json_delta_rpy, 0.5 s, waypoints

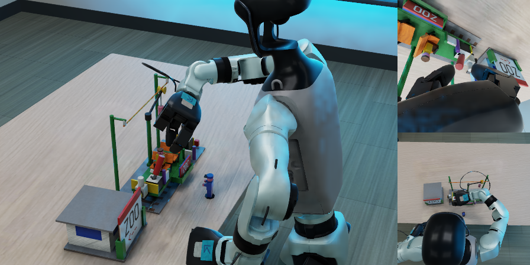R 269 6 145, 30 33 -89, -61 79 9, 25, tips -11 65 126, -10 98 124, -47 42 56. L 62 184 60, -6 -82 -57, 100 -7 0, 30, tips 11 60 126, 12 98 130, 46 40 54. Camera -291 1056 861, 37 -79 -50, -91 -42 0

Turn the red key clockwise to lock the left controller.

{"right": {"position": {"x": 4.7, "y": -1.0, "z": 2.7}, "rotation": {"roll": 0.3, "pitch": -0.2, "yaw": -0.7}, "grip": 0.33, "thumb": {"thumb_x": 0.1, "thumb_y": 0.5, "thumb_z": -0.1}, "index": {"index_x": 0.1, "index_y": -0.5, "index_z": -0.1}, "middle": {"middle_x": 0.0, "middle_y": 0.0, "middle_z": -0.1}}, "left": {"position": {"x": -0.1, "y": 0.3, "z": 0.1}, "grip": 0.38, "thumb": {"thumb_x": 0.0, "thumb_y": 0.1, "thumb_z": 0.0}, "index": {"index_x": -0.1, "index_y": -0.4, "index_z": -0.1}, "middle": {"middle_x": 0.0, "middle_y": 0.0, "middle_z": -0.1}}}
